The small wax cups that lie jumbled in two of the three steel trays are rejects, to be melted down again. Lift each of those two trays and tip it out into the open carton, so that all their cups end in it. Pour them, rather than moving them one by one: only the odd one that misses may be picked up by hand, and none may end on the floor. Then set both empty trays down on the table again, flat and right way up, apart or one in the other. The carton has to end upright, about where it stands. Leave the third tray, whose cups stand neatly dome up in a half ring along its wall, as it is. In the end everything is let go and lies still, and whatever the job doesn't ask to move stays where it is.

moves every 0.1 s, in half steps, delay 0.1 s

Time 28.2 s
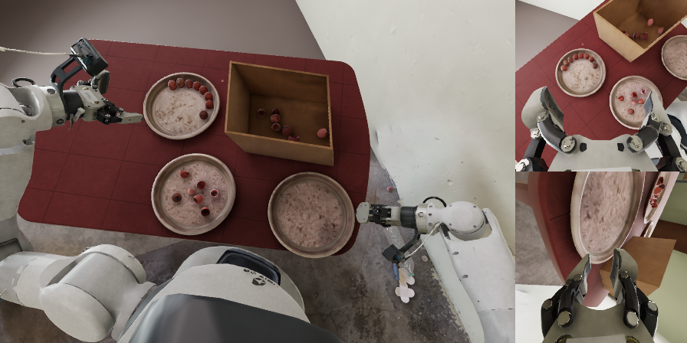C572 R574706285424563516438423513030e613641201 L428643344560561552566499425126e366650252

R439488510
R428486512499498498500
R428488512498500497500
R425488511
R425488509499498498500
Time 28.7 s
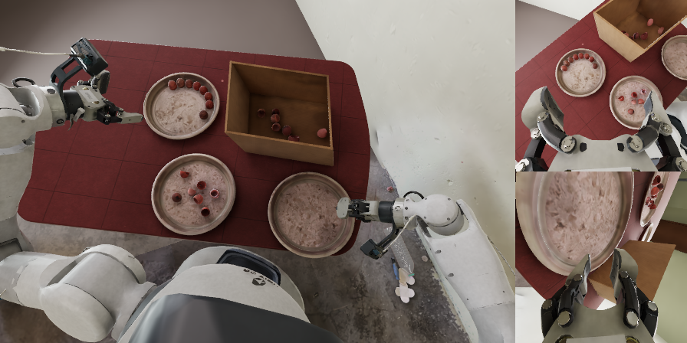C572 R560703288426565516437424515030e613639203 L428643344560561552566499425126e366650252

R427494507498500497500
R423496510
R425496506500498497500
R425498506499500496500
R424502504
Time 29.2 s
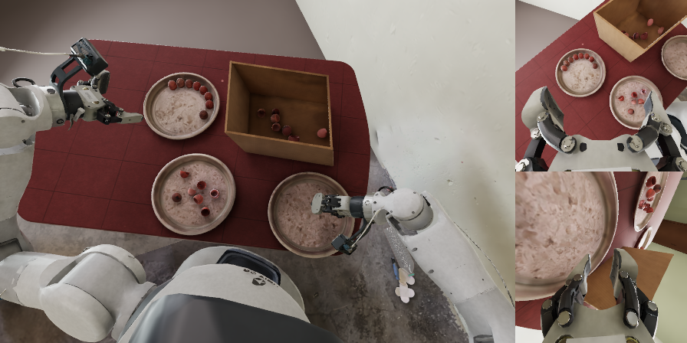C572 R540702291428568516434427517030e611638210 L428643344560561552566499425126e366650252

R426502503498500497500
R426504503
R423504503499500496500
R426506500
R426504500499500496500e480520539
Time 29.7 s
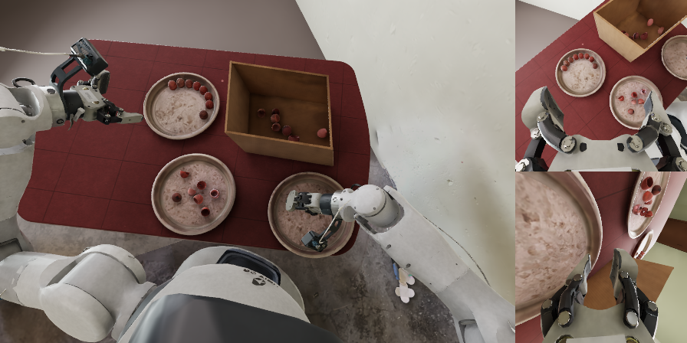C572 R523704293431571516432429519030e607639219 L428643344560561552566499425126e366650252

R424506501498502494500e477522542
R423504500
R423506497498500497500
R426510497498502494500
R425508496
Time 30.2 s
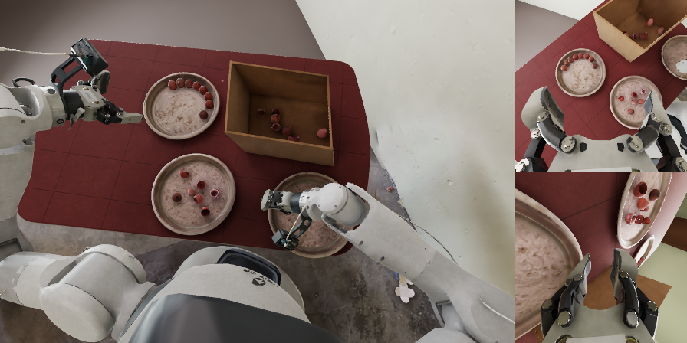C572 R505706294435574517429433522030e601643229 L428643344560561552566499425126e366650252

R432510498499500496500
R440510499499502496500
R450508501499502496500
R460508501500502497500
R468506502
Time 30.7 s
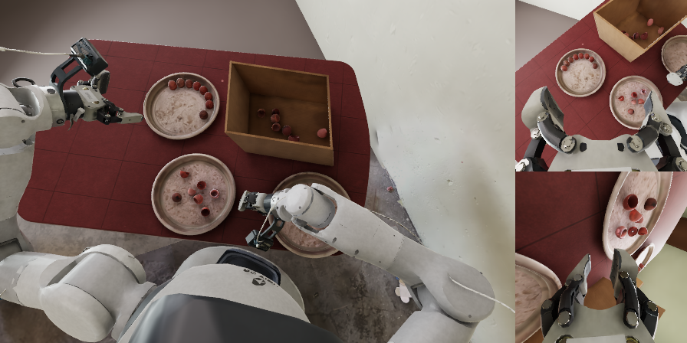C572 R491709294438577518427436523030e593646238 L428643344560561552566499425126e366650252

R476508499499502498500e482488519
R483508501e482482519
R490510503501502494500
R490508503
R487508500
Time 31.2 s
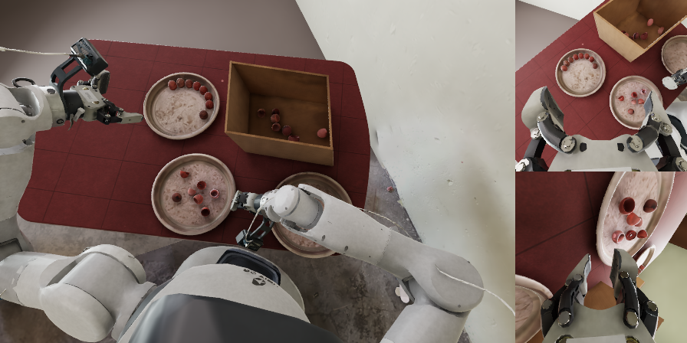C572 R485710295440578519426437524030e589645242 L428643344560561552566499425126e366650252

R490508500
R491508502500502497500e487482513
R493506501e489478512
hold
hold
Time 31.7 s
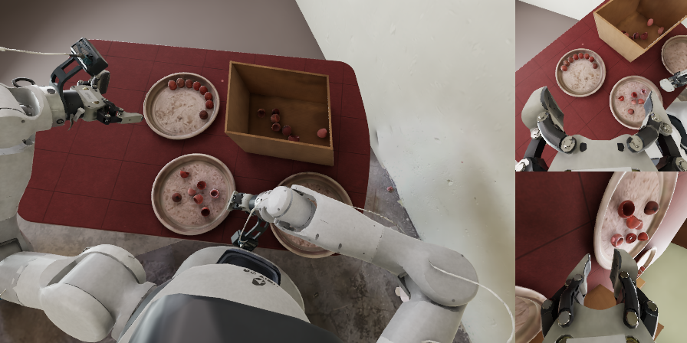C572 R483712295441579519425438525030e587643244 L428643344560561552566499425126e366650252

hold
hold
R494510502
R488522504
R483532504
R483532504
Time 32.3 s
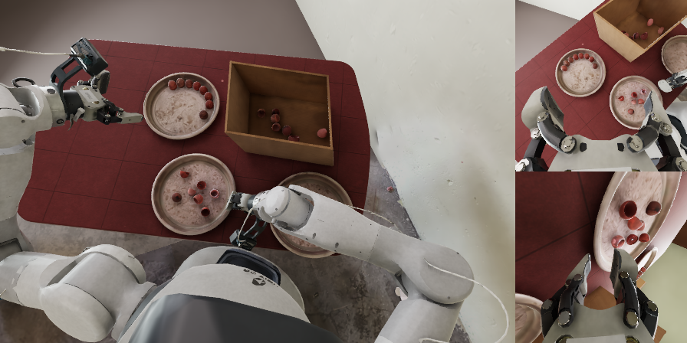C572 R482714296441579520425438525030e585644246 L428643344560561552566499425126e366650252

R483528504
R490520503e485498510
R490516503e485496510
R491516505
R488516504
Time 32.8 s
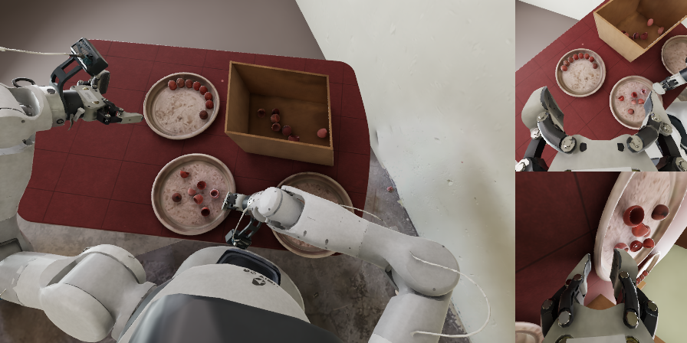C572 R478720297441579519425438525030e581646248 L428643344560561552566499425126e366650252

R491516502
R491516502
R494516502
R500516497498500497496
R508512494
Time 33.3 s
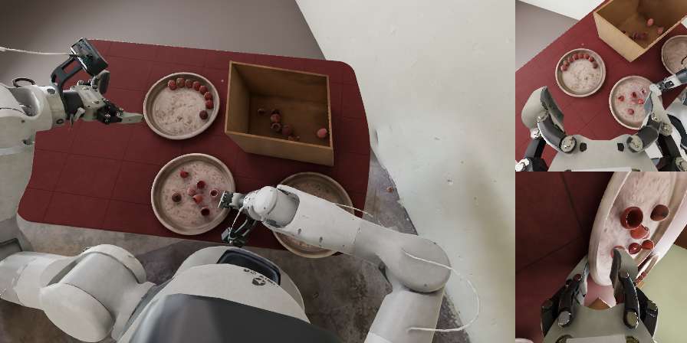C572 R475721298441578520426437524030e579647249 L428643344560561552566499425126e366650252

R506514495498500497487
R507512492497498500490
R507512492497498500477
R505508496499500498482
R503504498499500498488
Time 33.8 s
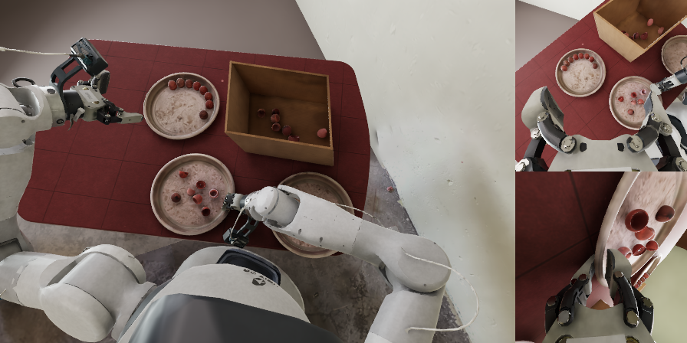C572 R476723297441578519426438525012e579647249 L428643344560561552566499425126e366650252

R503504498499500498488
R503506498499500498488
R500508497
R500500500
hold
hold
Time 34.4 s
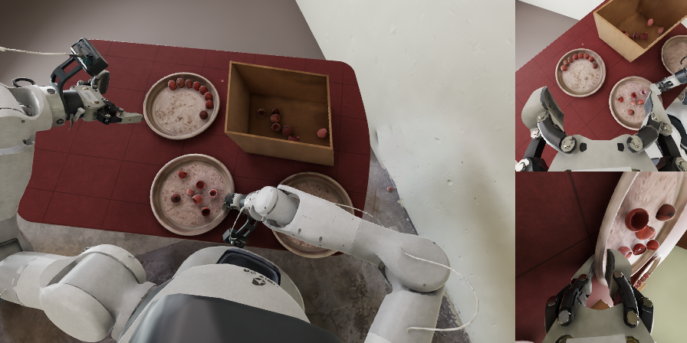C572 R476723297441579519425438525012e579647249 L428643344560561552566499425126e366650252

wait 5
R498498501503500510490
R496496501508500519490
R494488499508500527490
R493482498508500527490
R492468499507500522490
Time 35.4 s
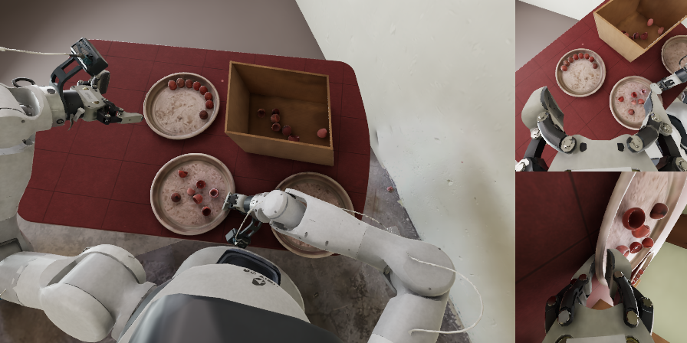C572 R476722298432570522433429522012e583650246 L428643344560561552566499425126e366650252

R492458499505500516490
R490440500504498512490
R491430502503498508490
R492434503
R492442503
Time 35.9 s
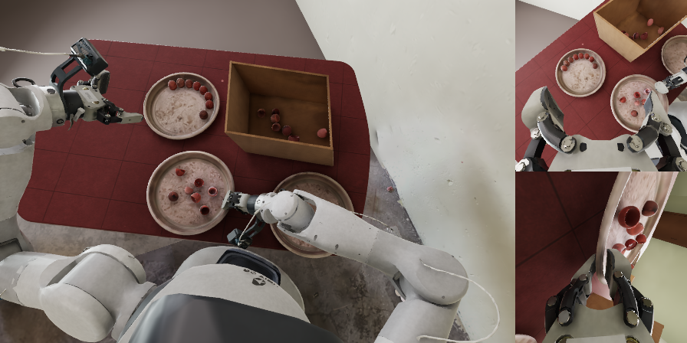C572 R476713297427564523439423521012e587649243 L428643344560561552566499425126e366650252

R493456501
R493464501
R494478502
R494484502
R494488502
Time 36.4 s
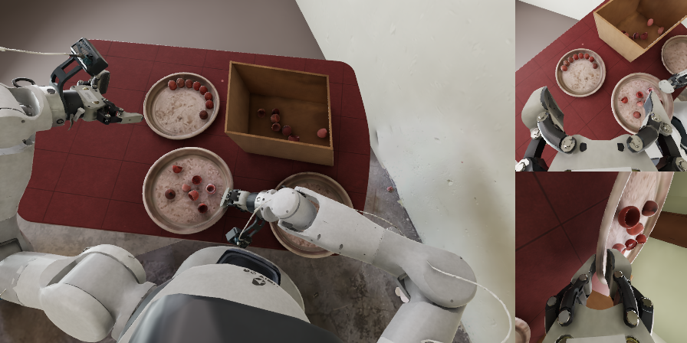C572 R476707298427564523440423521012e588646243 L428643344560561552566499425126e366650252

R494488502
R494488502
R494488502
R496490501
R497494500
R497496500
hold
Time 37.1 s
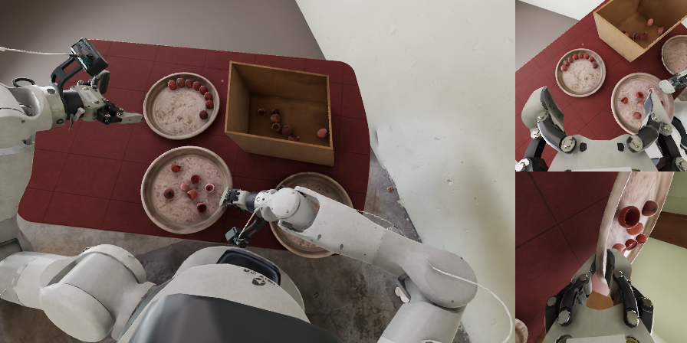C572 R475705298426563523440422520012e588646243 L428643344560561552566499425126e366650252

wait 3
R503490498
R503480495
R508464491
R510454487500502497490
R514434486500504497490
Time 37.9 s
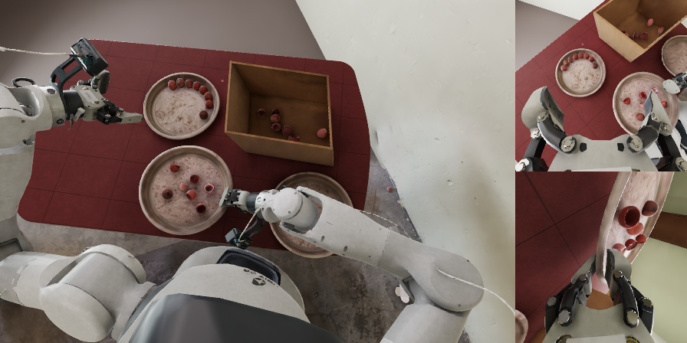C572 R476700296426563524441422520012e590644242 L428643344560561552566499425126e366650252

R516422482500506497490
R523408487502510499490
R527402486503512498490
R537402498503516498490
R542404508502518499490
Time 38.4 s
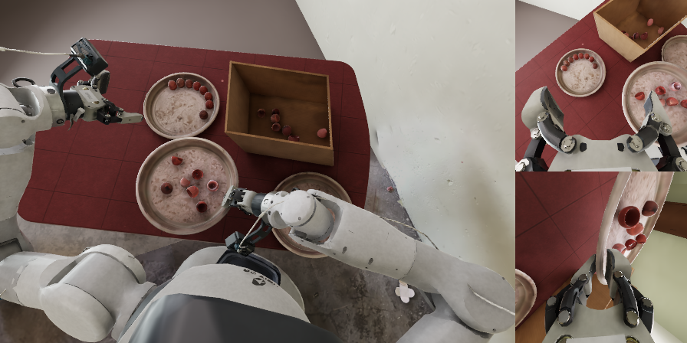C572 R481680292429564529441423526012e595635237 L428643344560561552566499425126e366650252

R555420528503524500490
R564432541504528499490
R564458549502526499490e516462472
R558472551500524500490e510462477
R549488545499520498490
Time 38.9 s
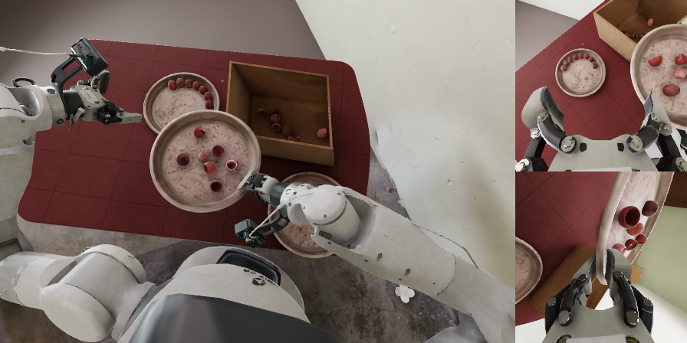C572 R494663300436564543448423537012e600627230 L428643344560561552566499425126e366650252

R545494543494516505490
R545496543486516511490
R544498542483516514490e504490492
R535496534481512515490e501486494
R527494524484510515490
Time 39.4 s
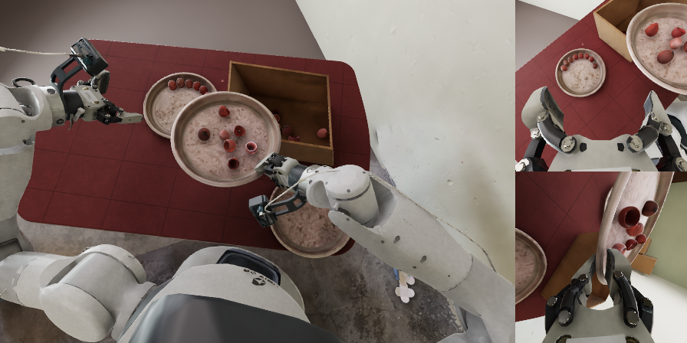C572 R503661309437563545460424551012e601625227 L428643344560561552566499425126e366650252

R523494523484510515490
R516494513482508517490
R514492514482506517490e499490498
R511492514481504518490e497488500
R515496519482506517490
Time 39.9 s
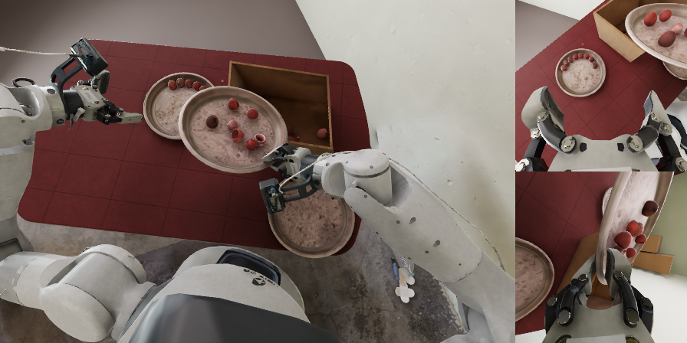C572 R506658312430560540474428564012e601624227 L428643344560561552566499425126e366650252

R515498519482506517490
R513500520484504518490
R512500524482504519490
R512500524482504519490e492494512
R512498524484504518490e490488510
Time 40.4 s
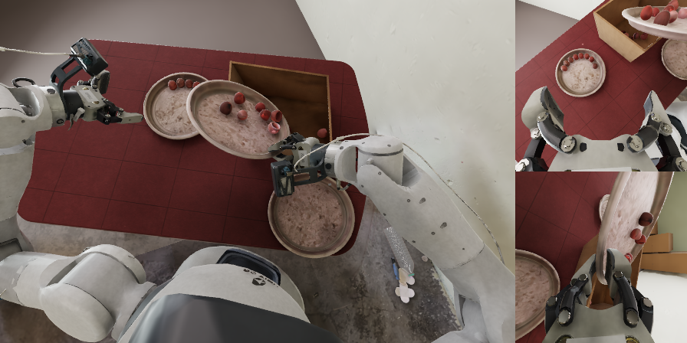C572 R508657317422553534488435575012e600625229 L428643344560561552566499425126e366650252

R516500526482506517490
R514500524482506519490
R512500524482506519490
R512498524481508521490
R513496526480508523490e492500512
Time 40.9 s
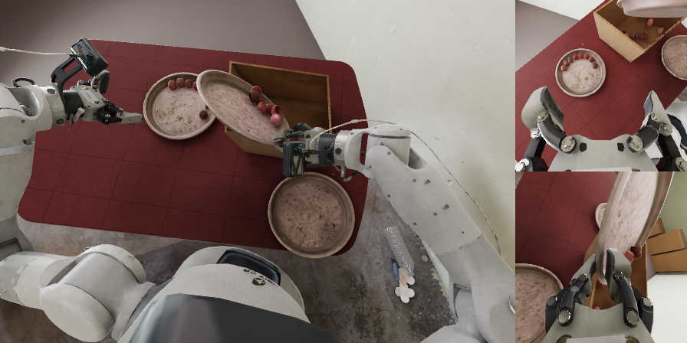C572 R510655322416544530502446584012e598626232 L428643344560561552566499425126e366650252

R514498524480508526490e492500512
R516498526479510525490
R516496526480510526490
R514498524481510528490
R515498522480512529490
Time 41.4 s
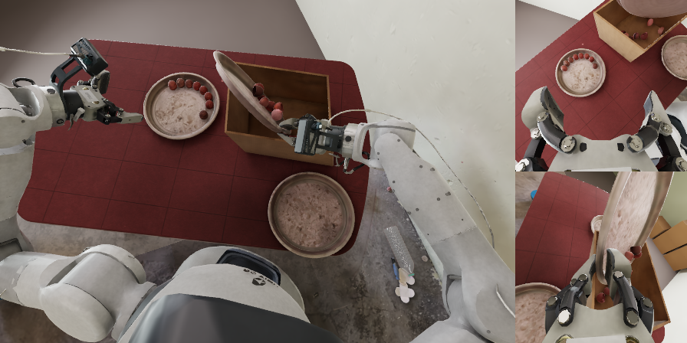C572 R513653329409529531519463591012e596628235 L428643344560561552566499425126e366650252

R513496520480512529490
R514498517480512529490
R517500515483512527490
R512504508488508517490
R509502505489508519490
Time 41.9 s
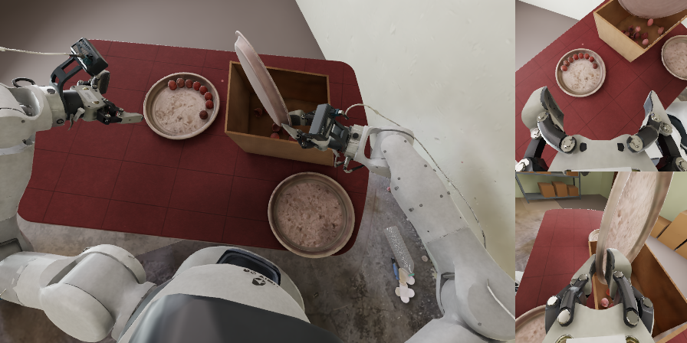C572 R516650333408512537535484592012e597633235 L428643344560561552566499425126e366650252

R509498505489508524490
R508502504489506519490
R507500502491508520490
R506496501487510526490
R507498499490508523490
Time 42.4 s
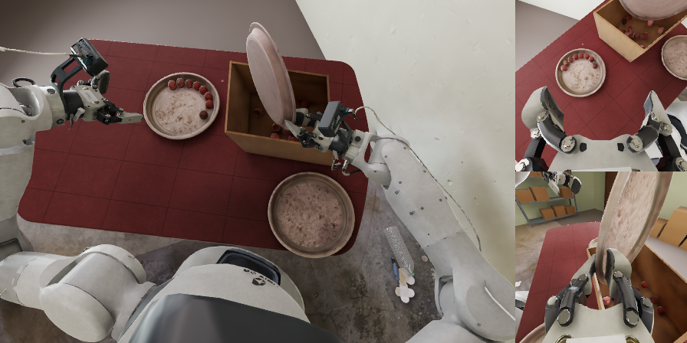C572 R517650335410499544544500590012e598636233 L428643344560561552566499425126e366650252

R503500498494504515490
R503498498498502507490
hold
hold
hold
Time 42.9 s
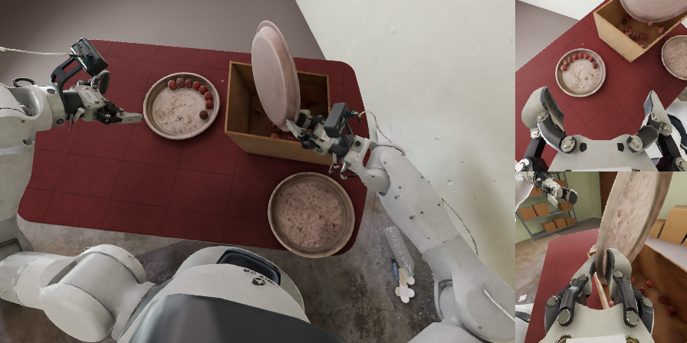C572 R518650335412493547547507588012e600638232 L428643344560561552566499425126e366650252

hold
R499492493502498499490
R497488490503498495490
R493478478506494485490
R492472468510492477490
R491466456515488470490
R487470449515486468490
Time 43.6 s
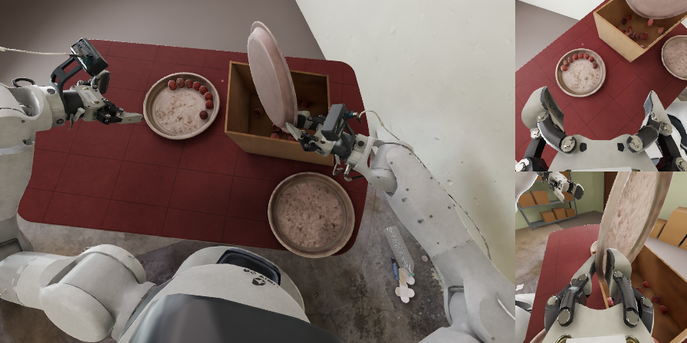C572 R517646331410499544544499590012e601634230 L428643344560561552566499425126e366650252

R484474444515486468490
R484480444518486468490
R484486441518486468490e513478474
R483490440519484469490e510484474
R481494438520484471490
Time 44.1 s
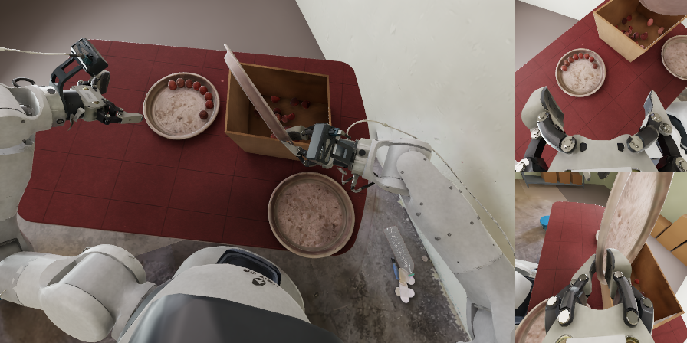C572 R513641316408522533527473592012e604625223 L428643344560561552566499425126e366650252

R480500439520484471490
R480506439520484471490
R477510439522482473490
R477516442520482474490
R476520445521482475490
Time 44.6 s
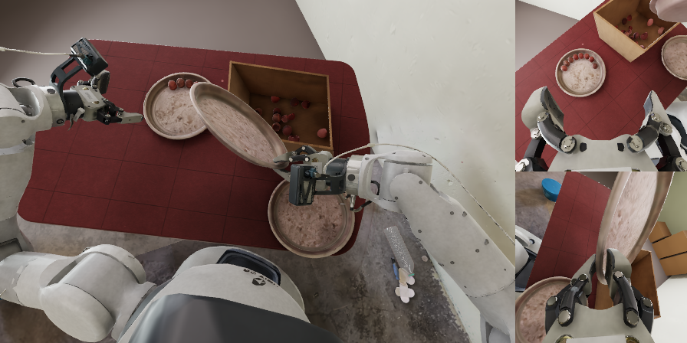C572 R508642301412540526504452587012e606621218 L428643344560561552566499425126e366650252

R474526449524482476490
R473530450524482476490
R471536457524482478490
R470542462524482478490
R468552469525482480490
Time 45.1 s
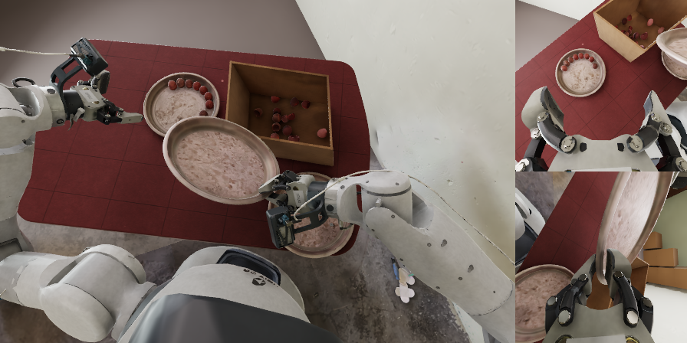C572 R502649290418553523481437575012e606620216 L428643344560561552566499425126e366650252

R466556473525480480490
R464562480525482483490e489498522
R463566486525482483490e486500527
R478548489514488489490
R479546496512490493490
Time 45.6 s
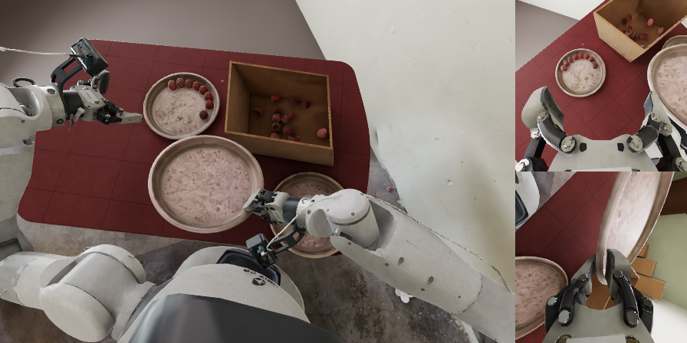C572 R494664284425562524457427552012e604621221 L428643344560561552566499425126e366650252

R477558506518490491490
R474562500514488489490
R475562504511490491490
R474566513512492493490
R474572516512492493490
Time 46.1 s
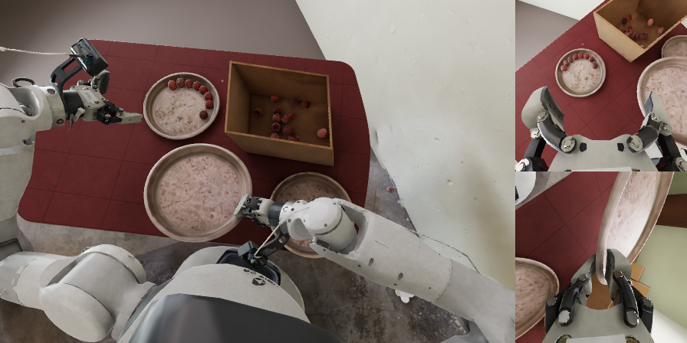C572 R488677285427564526446424537012e601624228 L428643344560561552566499425126e366650252

R475572517511492494490
R478574520508494497490e477544536
R477574523508496497490e476548534
R486548514
R486546514502498499490
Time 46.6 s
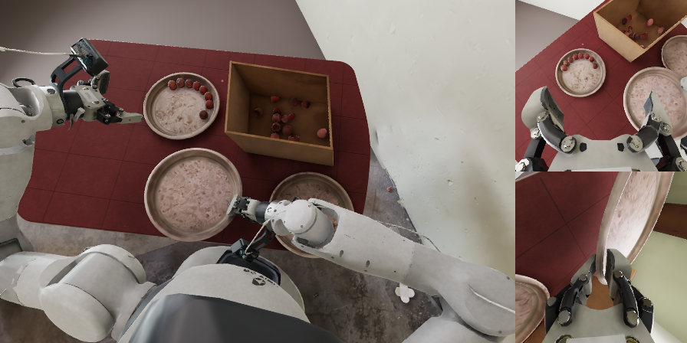C572 R483693289428565527441424526012e596632236 L428643344560561552566499425126e366650252

R483558524504498499490
R480574526503498498490
R488550514
R491546515
R489550519500498500490
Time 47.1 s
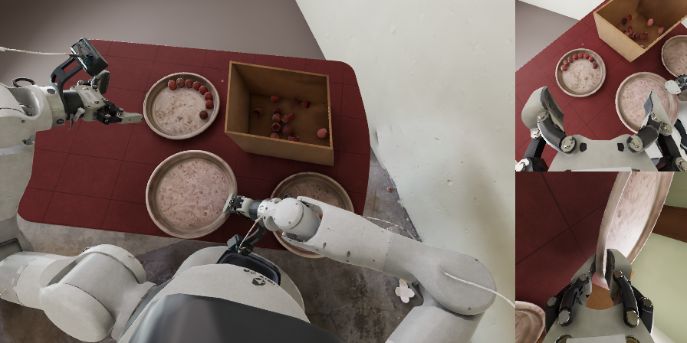C572 R478705294429565527440424523012e590638242 L428643344560561552566499425126e366650252

R489556519
R491546515
R493536513e488528507
R496530508e491526505
R497524505
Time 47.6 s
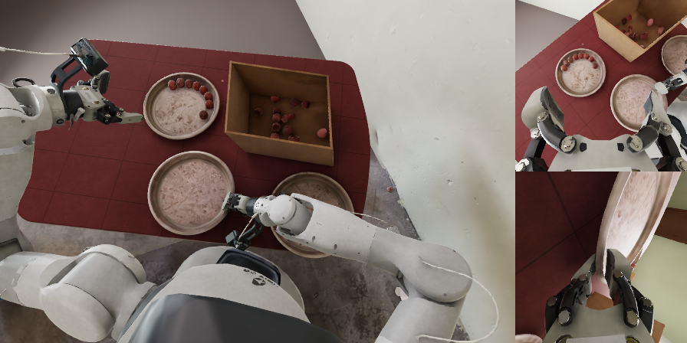C572 R476716297429565526439424522012e586644245 L428643344560561552566499425126e366650252

R497518505
R498518504
R498516504
R498516501
R498516501500498500490
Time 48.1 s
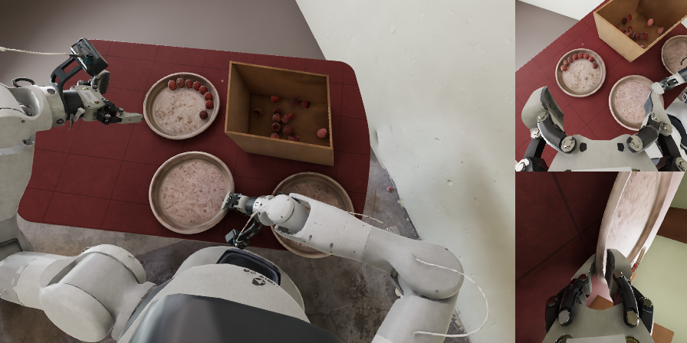C572 R475719298429565526439424523012e584647246 L428643344560561552566499425126e366650252

R500516503
R500510503
R500506503
R500504500
R500504500
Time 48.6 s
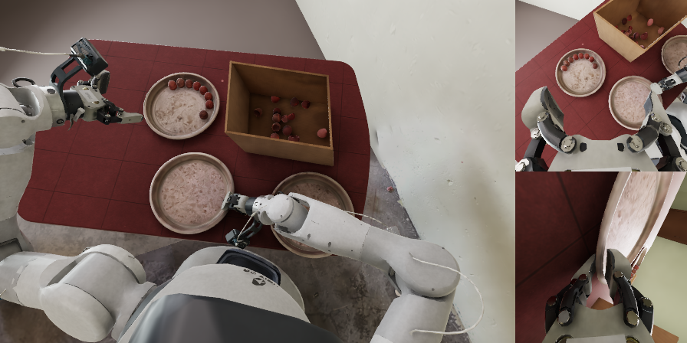C572 R475721298428565525439424522012e583647246 L428643344560561552566499425126e366650252

R500504500
hold
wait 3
R501498502503500500514
R503496500503500500510
R511488494500500500516
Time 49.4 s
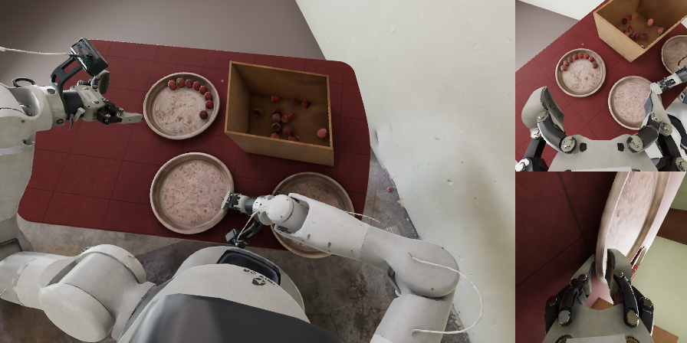C572 R475721299428565526439424522013e583648246 L428643344560561552566499425126e366650252

R517482492499500498508
R530468489499500498507
R537456486
R549434484500500500525
R552416482500500500524
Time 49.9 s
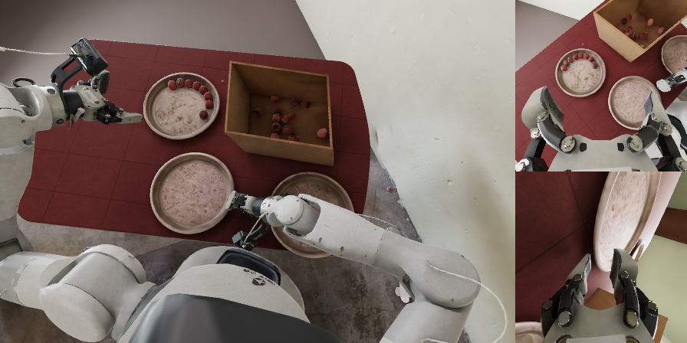C572 R482714296428565526439424522034e589642242 L428643344560561552566499425126e366650252

R546410484500500500540
R539412484502500499538
R522446493502500499527
R508480497502500499509e510500490
R502500496e503510498
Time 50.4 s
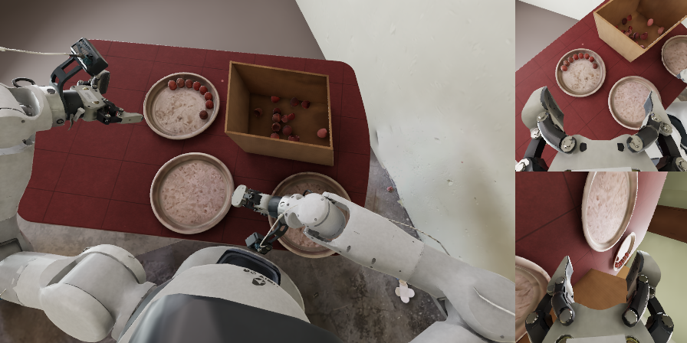C572 R490696294428565527439424522088e598633234 L428643344560561552566499425126e366650252

hold
hold
hold
hold
hold
hold
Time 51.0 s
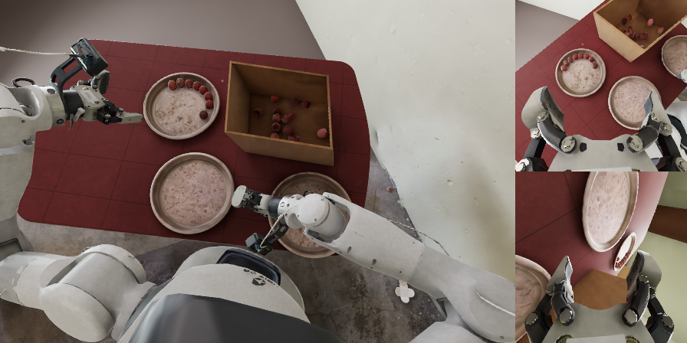C572 R490696293429565526439424522089e598634233 L428643344560561552566499425126e366650252

hold
hold
hold
hold
hold
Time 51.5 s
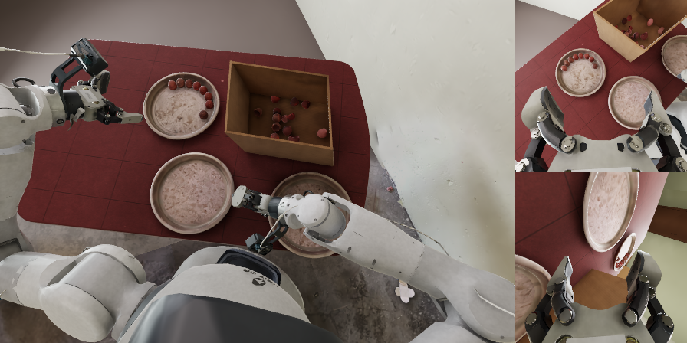C572 R490696293429565526439424522089e598634233 L428643344560561552566499425126e366650252

hold
hold
hold
hold
hold
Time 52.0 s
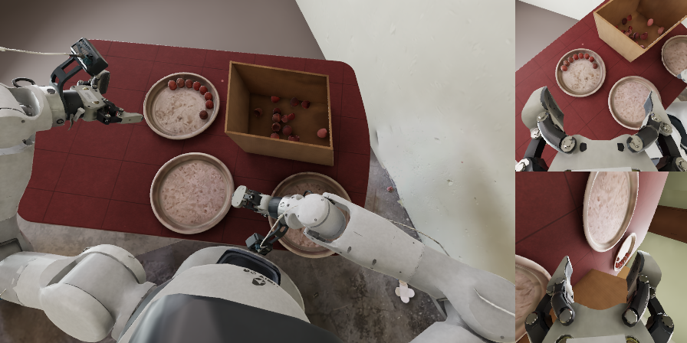C572 R490696293429565526439424522089e598634233 L428643344560561552566499425126e366650252

done
